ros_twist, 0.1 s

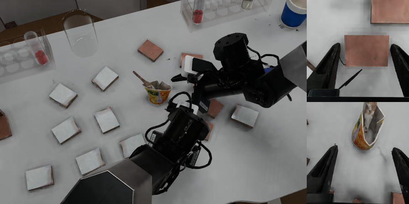R 409 -95 41, 36 74 -56, 90 -44 0, 71. L 297 -60 18, 39 -35 -85, -66 -75 1, 68. Camera 78 73 741, 42 -14 -90, -32 -95 0

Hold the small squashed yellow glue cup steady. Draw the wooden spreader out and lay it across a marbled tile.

right_twist: {linear: {x: 0.000, y: 0.000, z: 0.000}, angular: {x: 0.00, y: 0.00, z: 0.00}}
right_gripper: {position: 0.072}
left_twist: {linear: {x: 0.057, y: 0.032, z: 0.125}, angular: {x: -0.46, y: -0.09, z: 0.23}}
left_gripper: {position: 0.068}
